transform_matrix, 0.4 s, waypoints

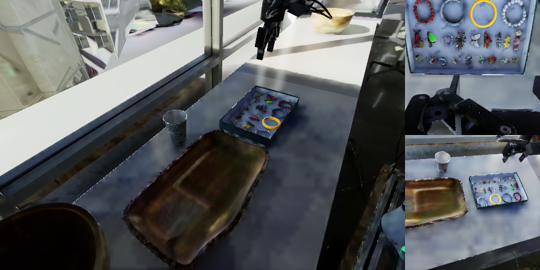R 582 -128 272, 2 3 -100, -16 99 3, 88. Camera 203 568 574, 54 -53 -66, -72 -69 -4
matrix: -0.986 -0.162 0.024 0.582 -0.161 0.986 0.033 -0.128 -0.029 0.029 -0.999 0.272; gripper: 0.088

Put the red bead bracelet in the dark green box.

matrix: -0.990 -0.140 -0.002 0.575 -0.140 0.990 0.000 -0.123 0.002 0.000 -1.000 0.268
